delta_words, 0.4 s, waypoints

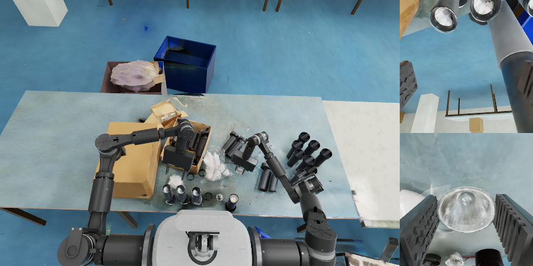R 285 1359 611, -9 98 -15, 86 0 -52, 42. L -95 1119 478, -17 86 -48, 94 0 -35, 79. Camera 1436, 2 84 55, 100 -3 0

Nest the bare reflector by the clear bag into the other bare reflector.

R left 72 near 67 ccw 19 close 5 L near 1 tipaway 0 open 1
